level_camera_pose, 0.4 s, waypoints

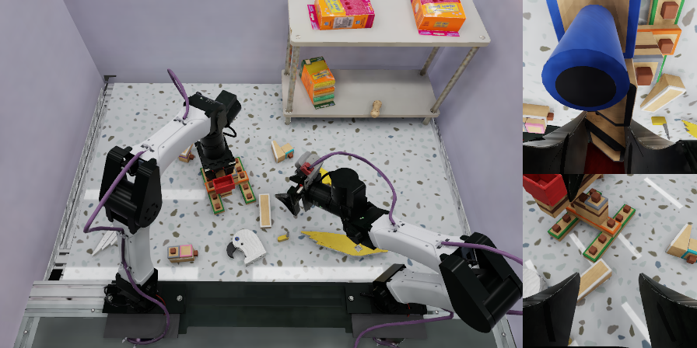R 69 825 429, -78 27 57, 59 1 81, 61. L -105 852 467, 0 100 0, 95 0 32, 31. Camera 961, 0 87 49, 100 -1 0
R517706357422527557559501581061 L474713367500600500595500532031

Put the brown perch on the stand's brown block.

R516706357421526555557500582060 L474715367500600501595500532000
